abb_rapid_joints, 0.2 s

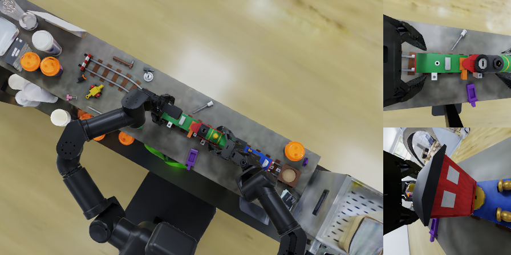R joints -108 -36 115 -101 115 -13 -25, 494 59 97, 13 72 -68, -96 -7 -26, 66. L joints 65 118 60 -101 36 33 -62, 479 287 38, 2 -26 -96, -100 -7 0, 82. Camera 389 102 1438, 6 4 -100, 52 -85 0
T_ROB_R: MoveAbsJ [-108.5,-36.0,115.2,-100.5,115.4,-13.3,-25.4], vmax, fine, tool0;
T_ROB_R: g_MoveTo 66.5;
T_ROB_L: MoveAbsJ [65.1,118.4,59.9,-101.1,35.6,33.1,-61.6], vmax, fine, tool0;
T_ROB_L: g_MoveTo 82.3;

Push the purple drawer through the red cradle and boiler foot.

T_ROB_R: MoveAbsJ [-108.6,-36.1,115.1,-100.6,115.1,-13.5,-25.3], vmax, fine, tool0;
T_ROB_R: g_MoveTo 67.8;
T_ROB_L: MoveAbsJ [64.9,118.3,59.9,-101.3,35.6,33.3,-61.7], vmax, fine, tool0;
